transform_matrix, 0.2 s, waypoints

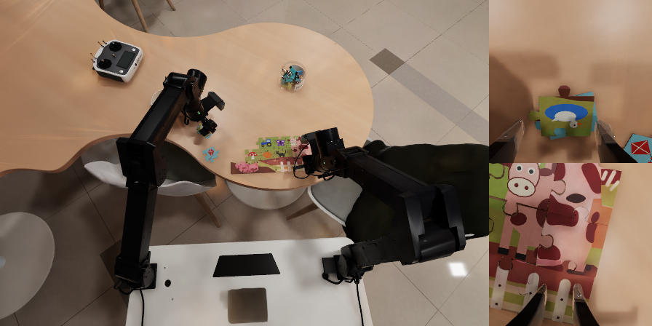R 330 -242 15, 35 6 -93, 17 -98 0, 23. L 491 137 27, 6 -8 -99, -78 -62 0, 63. Camera 11 -4 805, 39 -1 -92, -4 -100 -1
right matrix: 0.920 0.173 0.351 0.330 0.162 -0.985 0.062 -0.242 0.357 0.000 -0.934 0.015; gripper: 0.023
left matrix: 0.619 -0.783 0.061 0.491 -0.778 -0.622 -0.084 0.137 0.104 0.005 -0.995 0.027; gripper: 0.063

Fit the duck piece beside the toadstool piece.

right matrix: 0.923 0.173 0.342 0.330 0.162 -0.985 0.061 -0.242 0.348 -0.001 -0.938 0.015; gripper: 0.022
left matrix: 0.615 -0.786 0.063 0.492 -0.782 -0.618 -0.082 0.137 0.103 0.001 -0.995 0.026; gripper: 0.064
